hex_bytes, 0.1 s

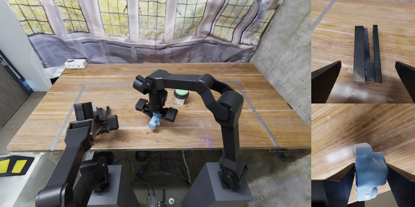R 2 563 433, 2 100 5, 92 0 -40, 42. L -265 554 407, -15 67 73, 98 0 20, 86. Camera 629, 0 72 69, 100 0 0

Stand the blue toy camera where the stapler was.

829818804800800800917800800800800800800000
